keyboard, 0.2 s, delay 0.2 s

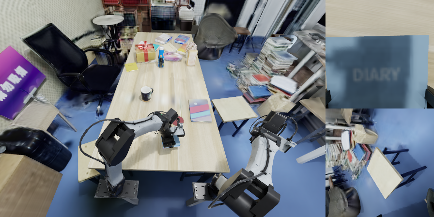R 548 580 335, 70 59 39, -42 79 -45, 98. L 67 745 368, 31 95 2, 16 -3 -99, 81. Camera 802, 2 77 64, 100 -3 0

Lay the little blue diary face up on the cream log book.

L> a25 f1 s2 q1 x41
